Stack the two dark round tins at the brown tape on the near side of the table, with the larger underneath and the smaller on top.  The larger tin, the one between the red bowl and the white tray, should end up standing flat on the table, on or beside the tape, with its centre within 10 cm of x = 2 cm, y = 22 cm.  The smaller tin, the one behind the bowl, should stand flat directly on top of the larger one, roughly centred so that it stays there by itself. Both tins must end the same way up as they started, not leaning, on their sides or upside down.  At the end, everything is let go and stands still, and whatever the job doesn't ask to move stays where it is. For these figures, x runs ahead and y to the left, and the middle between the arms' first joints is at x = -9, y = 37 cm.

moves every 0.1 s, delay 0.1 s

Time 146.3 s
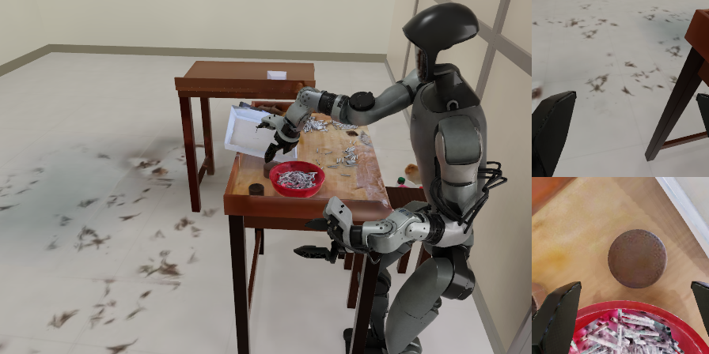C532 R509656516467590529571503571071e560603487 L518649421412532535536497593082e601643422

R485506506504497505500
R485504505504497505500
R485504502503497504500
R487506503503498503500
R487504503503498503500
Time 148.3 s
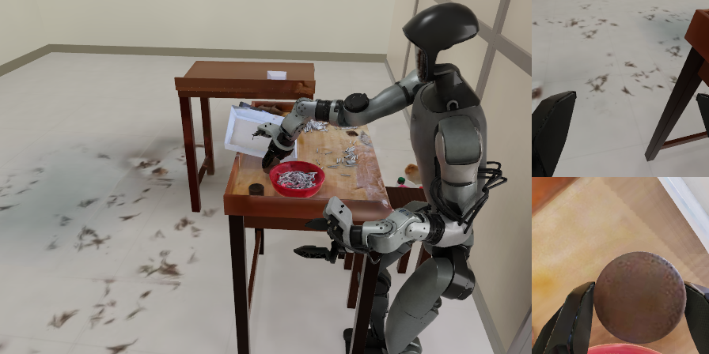C532 R505660519464589528570506572052e559606493 L518649421412532535536497593082e601643422

R497463505504489503490
R497468505504483503490
R496473505505478503490
R496476504505477503490
R496477504505477503490
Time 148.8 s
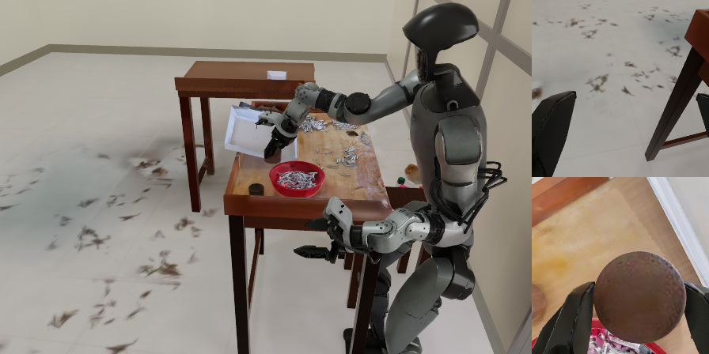C532 R506652520457589516549508587052e559606495 L518649421412532535536497593082e601643422

R495476503506476503490
R494478500505475503490
R494479500505475503490
R495482498505478503490e501503510
R495484497505480503490e501502505
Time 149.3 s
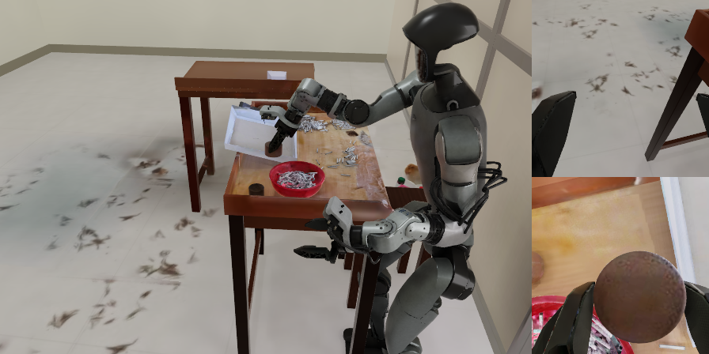C532 R506648522453588503523509597052e560610501 L518649421412532535536497593082e601643422

R495487497505487503490
R495488502505493502490
R495489500504497502490
R495490500504498502490
R494489500504498503490
